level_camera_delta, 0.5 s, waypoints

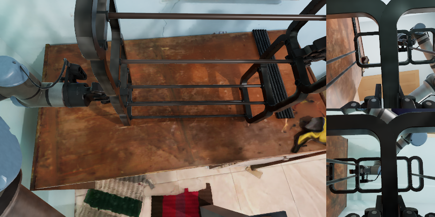R 362 402 317, -97 0 -23, 1 -100 -5, 20. L -93 555 275, 100 -1 6, 0 -99 -11, 20. Camera 728, 5 93 38, 100 -5 0

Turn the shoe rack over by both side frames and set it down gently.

R495495514511501500480 L496496532511501500480
